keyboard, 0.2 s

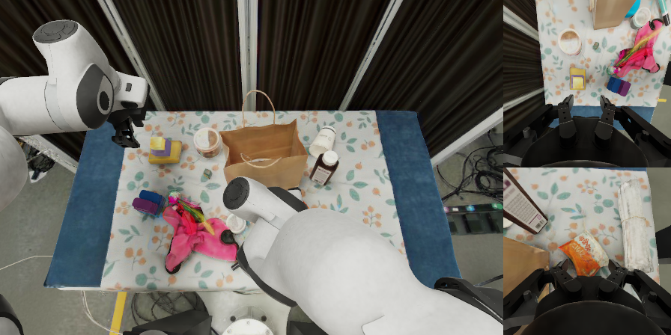R 99 839 182, 44 90 2, 7 -1 -100, 85. L -321 657 379, 0 100 -1, 0 -1 -100, 55. Camera 879, -2 92 39, 100 2 0

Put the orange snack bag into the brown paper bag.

R> a2 f1 w3 i1 l8
